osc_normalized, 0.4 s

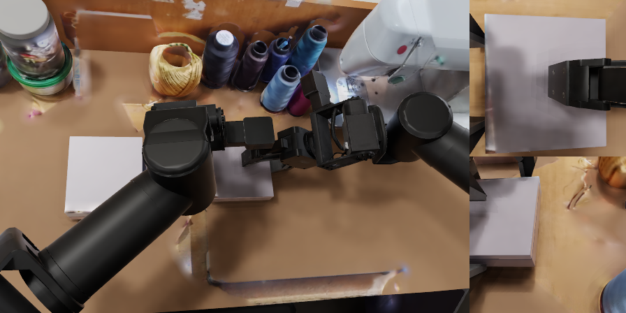R 380 -30 43, 1 56 -83, -1 -83 -56, 67. L 378 78 23, -1 -22 -98, -100 -1 1, 74. Camera 147 187 735, 33 -23 -92, -8 -97 21

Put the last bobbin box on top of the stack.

[-0.047, 0.413, 0.397, -0.006, 0.006, -0.005, -0.19, -0.056, 0.416, 0.402, 0.000, 0.000, 0.000, -0.38]
